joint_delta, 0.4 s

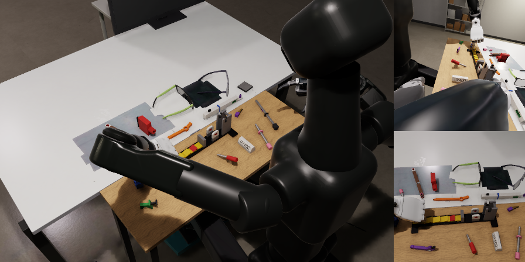R joints 2 -51 -14 -21 21 11 41, 325 -273 165, 0 96 -27, 98 6 20, 98, tips -29 53 169, -31 165 175, -33 99 117, -52 101 114, -69 103 109. L joints -92 50 -130 0 38 -9 22, 424 194 35, 25 5 -97, -1 -100 -5, 23, tips -7 89 173, -7 134 184, 6 98 122, 25 101 123, 44 103 122. Camera -267 552 1054, 55 -39 -74, -58 -81 0

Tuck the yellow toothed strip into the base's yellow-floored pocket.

L495508503498495498505506t500501500i500499500
